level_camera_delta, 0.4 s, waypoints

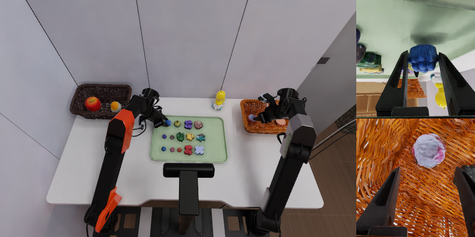R 425 818 574, -24 86 44, 89 1 46, 58. L -47 869 567, 57 82 11, -19 0 98, 33. Camera 900, 1 83 56, 100 -2 0

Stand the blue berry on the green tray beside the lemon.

R501509509497497497499 L500505500500500500467
